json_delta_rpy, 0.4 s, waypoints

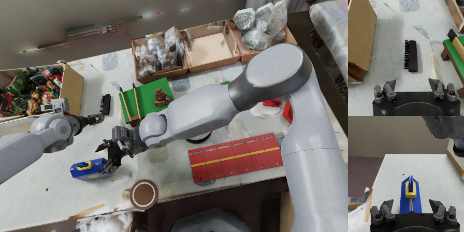R 419 257 131, 9 85 -51, 99 -11 1, 75. L 623 257 90, 53 -11 -84, -19 -98 1, 69. Camera 137 -56 851, 45 0 -89, -27 -95 -14

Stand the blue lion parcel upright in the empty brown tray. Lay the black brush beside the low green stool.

{"right": {"position": {"x": 0.3, "y": 12.7, "z": 27.0}, "rotation": {"roll": 0.6, "pitch": -0.1, "yaw": 0.0}, "grip": 0.83}, "left": {"position": {"x": 62.2, "y": -14.3, "z": -24.0}, "rotation": {"roll": -0.1, "pitch": -2.1, "yaw": -1.3}, "grip": 0.78}}
